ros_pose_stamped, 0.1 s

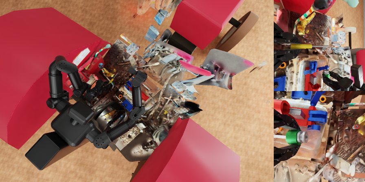R 583 -105 177, -1 3 -100, 100 10 0, 48. L 361 89 258, 68 1 -73, 1 -100 0, 16. Camera 324 -289 1586, 12 10 -99, 66 -76 0
right_pose: {position: {x: 0.5831, y: -0.1054, z: 0.1772}, orientation: {x: -0.673, y: -0.740, z: -0.010, w: 0.013}}
right_gripper: {position: 0.0480}
left_pose: {position: {x: 0.3612, y: 0.0891, z: 0.2585}, orientation: {x: -0.931, y: -0.003, z: -0.365, w: 0.002}}
left_gripper: {position: 0.0160}

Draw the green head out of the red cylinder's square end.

right_pose: {position: {x: 0.5858, y: -0.1049, z: 0.1652}, orientation: {x: -0.676, y: -0.737, z: 0.007, w: -0.007}}
right_gripper: {position: 0.0358}
left_pose: {position: {x: 0.3611, y: 0.0892, z: 0.2587}, orientation: {x: -0.931, y: -0.003, z: -0.365, w: 0.002}}
left_gripper: {position: 0.0000}
